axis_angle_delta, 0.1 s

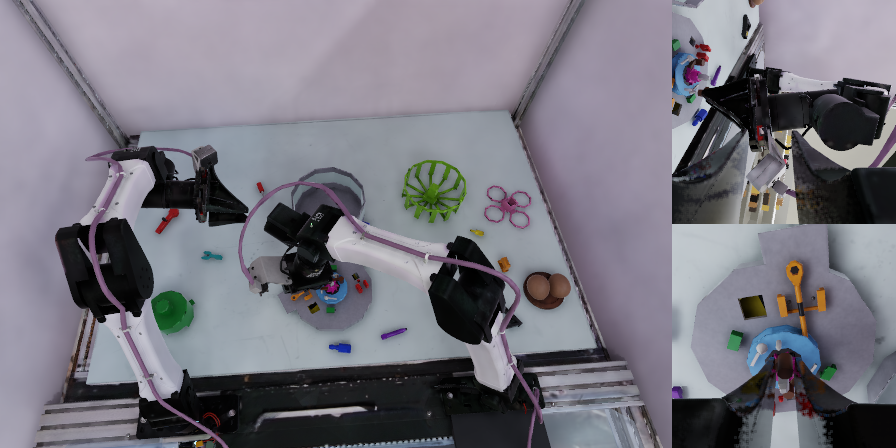R 236 42 89, -7 29 -95, 96 28 1, 10. L 354 175 213, 2 -98 -21, 0 -21 98, 29. Camera -91 5 923, 49 -2 -87, -7 -100 -1

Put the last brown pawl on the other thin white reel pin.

right position: 0.0 -0.2 0.2; rotation: -0.63 -0.57 0.53 0.3; gripper: 0.0
left position: -0.1 0.8 -0.5; rotation: 0.23 0.97 -0.01 1.6; gripper: 3.0
